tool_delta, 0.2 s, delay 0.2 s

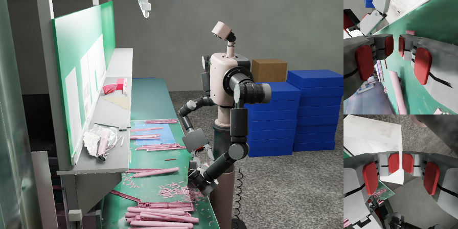R 234 1012 1782, 40 65 -65, 87 -48 6, 9. L 117 1009 1742, 4 48 88, -12 87 -47, 22. Camera 1027, 0 34 94, 100 0 0

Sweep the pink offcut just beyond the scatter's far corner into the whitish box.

R500500500500500500499 L520500500500503502501
